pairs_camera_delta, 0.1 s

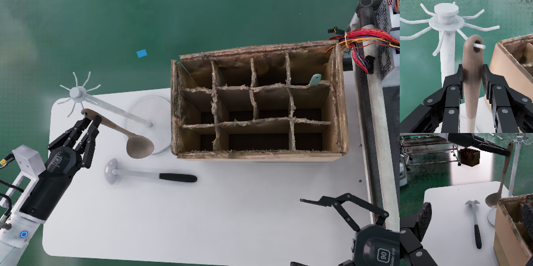R 150 157 478, -91 -14 39, 20 -97 12, 95. L -252 -33 707, 43 -84 33, 88 31 -36, 21. Camera 983, -25 -15 -96

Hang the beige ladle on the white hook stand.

L: position x=-1 y=-3 z=+2 rotation rx=+4.2 ry=-0.7 rz=-2.0 grip=-21
